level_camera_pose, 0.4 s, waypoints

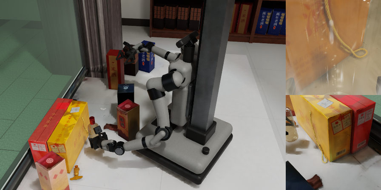R -157 956 1836, -67 30 -68, -71 0 71, 90. L -312 1249 1348, -57 24 78, 80 -1 59, 68. Base. Camera 1379, 0 56 83, 100 0 0
R461739709433530432429500571090 L422812587443524578580499559068 B500500500

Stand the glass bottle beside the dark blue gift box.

L436804602465526590593494537050
